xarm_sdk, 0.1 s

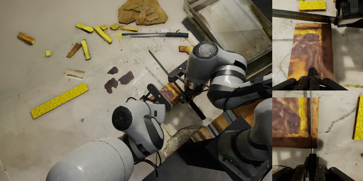R 274 -274 71, -19 2 -98, 2 -100 -3, 17. L 342 -142 61, 1 -49 -87, -100 -2 0, 1. Camera 233 58 943, 24 -19 -95, -61 -79 0
right.set_servo_cartesian([274.4, -273.9, 71.4, -178.3, 10.7, 1.7])
right.set_gripper_position(162)
left.set_servo_cartesian([342.2, -142.5, 61.0, 179.8, -29.6, -88.7])
left.set_gripper_position(8)

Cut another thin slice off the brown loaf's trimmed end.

right.set_servo_cartesian([273.3, -275.1, 67.0, -179.7, 11.3, 1.0])
right.set_gripper_position(0)
left.set_servo_cartesian([344.0, -144.8, 60.0, 179.7, -29.8, -88.8])
left.set_gripper_position(4)
